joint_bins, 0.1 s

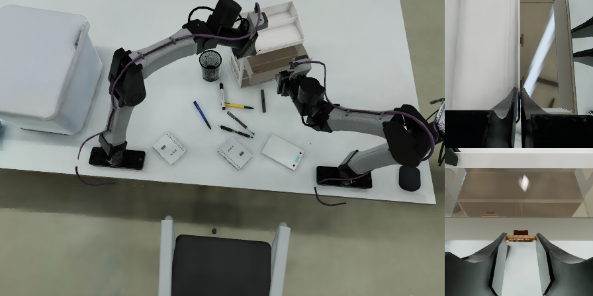R joints 51 80 33 37 29 4, 313 -157 178, 92 37 -16, 38 -93 1, 35. L joints -47 121 114 -25 19 11, 364 -47 231, 31 -81 -50, -93 -36 1, 4. Camera -301 20 1036, 35 1 -94, 8 -100 2

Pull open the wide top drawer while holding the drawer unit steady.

128 128 128 128 128 128 0 128 128 127 128 128 128 0
